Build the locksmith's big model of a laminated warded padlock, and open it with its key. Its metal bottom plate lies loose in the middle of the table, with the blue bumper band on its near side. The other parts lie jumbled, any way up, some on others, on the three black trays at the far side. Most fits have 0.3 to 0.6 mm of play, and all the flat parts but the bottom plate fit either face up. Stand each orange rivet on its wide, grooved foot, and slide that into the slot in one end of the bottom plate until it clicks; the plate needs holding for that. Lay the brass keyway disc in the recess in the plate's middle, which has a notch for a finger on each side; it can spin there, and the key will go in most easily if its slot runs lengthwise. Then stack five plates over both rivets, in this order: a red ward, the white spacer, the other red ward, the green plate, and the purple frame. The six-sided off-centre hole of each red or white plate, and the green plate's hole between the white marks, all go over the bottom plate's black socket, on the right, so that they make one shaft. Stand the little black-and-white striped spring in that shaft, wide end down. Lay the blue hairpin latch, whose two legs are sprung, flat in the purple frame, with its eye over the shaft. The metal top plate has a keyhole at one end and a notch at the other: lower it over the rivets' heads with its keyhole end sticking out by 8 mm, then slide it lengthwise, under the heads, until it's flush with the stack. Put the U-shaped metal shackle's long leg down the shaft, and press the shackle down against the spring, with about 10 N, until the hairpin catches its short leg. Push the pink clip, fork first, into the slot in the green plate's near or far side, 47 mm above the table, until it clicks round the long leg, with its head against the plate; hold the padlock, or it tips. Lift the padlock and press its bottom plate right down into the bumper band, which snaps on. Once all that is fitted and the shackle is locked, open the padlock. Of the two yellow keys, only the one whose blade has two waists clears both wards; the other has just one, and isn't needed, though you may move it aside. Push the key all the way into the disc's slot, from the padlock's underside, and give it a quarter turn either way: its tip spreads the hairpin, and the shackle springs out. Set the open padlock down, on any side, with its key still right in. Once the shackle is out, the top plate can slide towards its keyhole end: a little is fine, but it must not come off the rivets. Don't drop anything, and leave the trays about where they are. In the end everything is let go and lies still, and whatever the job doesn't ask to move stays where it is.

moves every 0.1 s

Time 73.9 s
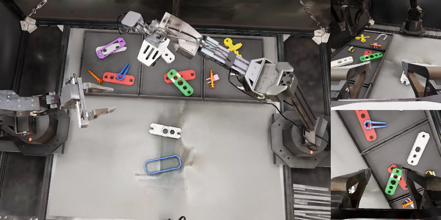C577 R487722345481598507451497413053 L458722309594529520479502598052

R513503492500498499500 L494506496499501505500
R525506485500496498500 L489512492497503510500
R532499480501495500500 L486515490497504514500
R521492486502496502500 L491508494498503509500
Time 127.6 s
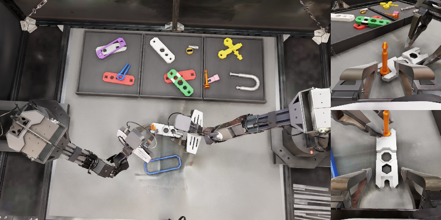C577 R506768290434574513481501402051 L487764295561540569425500566026

hold
hold
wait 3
R501485500500502502500 L498498497
R500469502501504503500 L495497494
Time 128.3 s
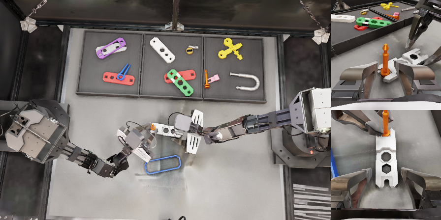C577 R506766290434574515480502402051 L487763295560539569425500566026

R500458500501506504500 L493497491
R507463511499514504500 L487493487499502501500
R513471522498521503500 L481491484499502502500
R519485531499524499500 L477491486497504509500
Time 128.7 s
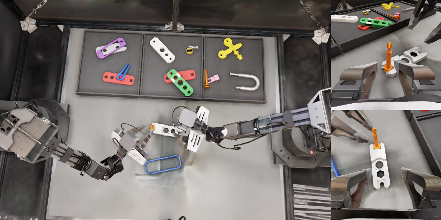C577 R508754294435572526465502406051 L482760292560541568425498567026

R524494532499523495500 L475493491496506516500
R525499532498523493490 L474495496493507520500
R523500532497523493490 L473496498492507520500
R522499533496524493493 L472497500492507519500
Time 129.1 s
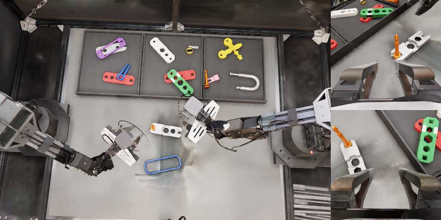C577 R516755304451578540441504419042 L473757291554558560435484574026

R518497531495523493500 L472498502491507519500
R517496529493522493500 L473498502491508519500
R517496528492522493500 L473498501491508519500
R516497527491522494500 L474497500490509518500
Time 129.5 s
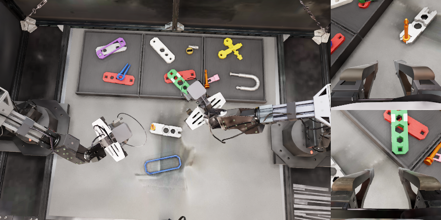C577 R523755313470585543422505437041 L463755293544575549449475583026

R516497526490521494500 L474497500489509517500
R515498525488520494500 L474497501489509516500
R515500524488520494500 L473498501489509517500
R514500524487520495500 L474497499489509516500
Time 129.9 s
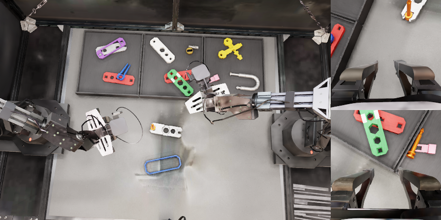C577 R529754321486592536410503457041 L453752294532588535468475591026

R514501522486519495500 L475497499488510516500
R513500522485519497500 L474497499488510515500
R513500522485519497500 L474497500488510515500
R512501520485517498500 L476497498488509513500
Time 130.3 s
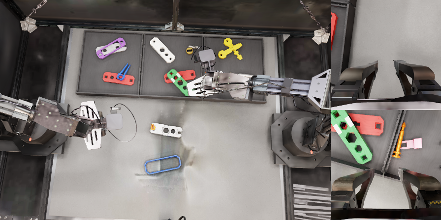C577 R534754328497598520403501478041 L443750295518596520487482597026

R510501517486514499500 L480498498488508512500
R508501514489511499500 L484499499490506510500
R505504510492508499500 L490499499492504507500
R502507507494505500500 L494498498494504505500
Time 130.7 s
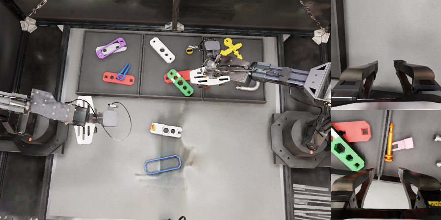C577 R537755332500600507401501490041 L436749296507599509498491600026

R501508506495504500500 L496498499495503504500
R502508505496503500500 L498498499496503503500
R502508505496503500500 L499498500496502503500
R502507506496503500500 L499498499496502503500
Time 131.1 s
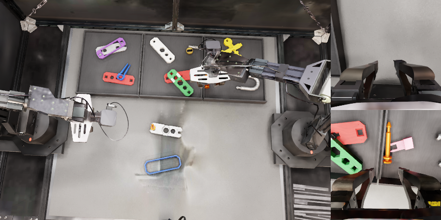C577 R537758332501600501400501494041 L432748296502600505504495600026

R501506506497503500500 L501499499496502502500
R501504505 L504499500
R500501504 L506499499
R500500504 L507500500
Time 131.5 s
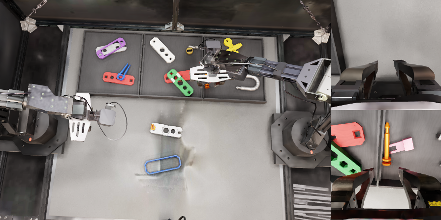C577 R537760333501600499400501495041 L431748296501600503506497600026

R500500503 L507500500
R500499503 L507500500
R500499503 L507500500
R499500502 L506500500
R500499502 L504500499
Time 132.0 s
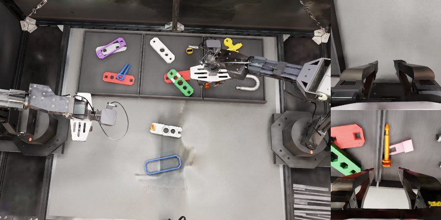C577 R537760333500600499400500496041 L432748296501600502505498600026

L503500499
hold
hold
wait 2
R499505500
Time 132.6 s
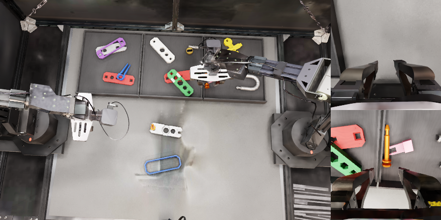C577 R537760333500600499400500496041 L433748296501600502505498600026

R500510500500501500500
R500512500
R501512499
R503513498
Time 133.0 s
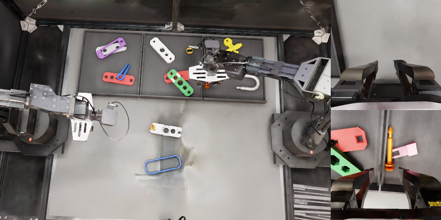C577 R536762334499600500400499496041 L433748296501600502505498600026

R504513498
R505510497
R505509498
R505510498
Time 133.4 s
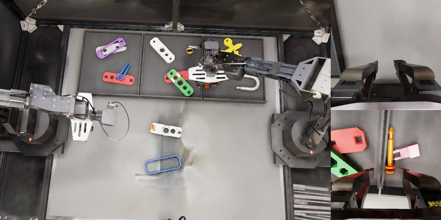C577 R536764334499600500400499496041 L433748296501600502505498600026

R505509497
R505508498
R505506497
R505505497
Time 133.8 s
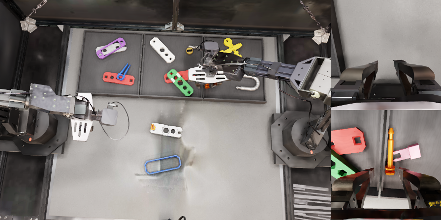C577 R536766334499600500400499496041 L433748296501600502505498600026

R505504498
R505505497
R505505497
R504504498
R502501499
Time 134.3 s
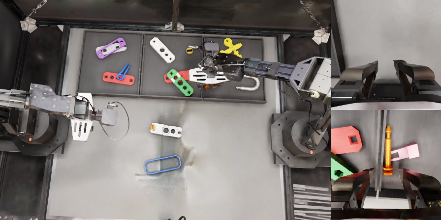C577 R537767334500600499400500496041 L433748296501600502505498600026

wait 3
R501502500
R500502500
R500502500
hold
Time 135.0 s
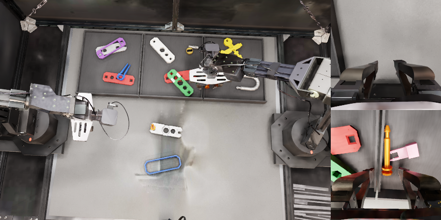C577 R537767333500600499400500496041 L433748296501600502505498600026

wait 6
R500502501
R499503500
R500502501
R500502500
hold
hold
hold
hold
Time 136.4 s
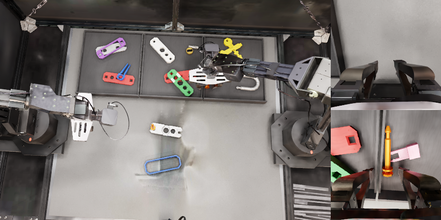C577 R537768334500600499400500496041 L433748296501600502505498600026

R500501500500500500460
R501501500499500499460
R500500500500500500473
R500500500500499499475
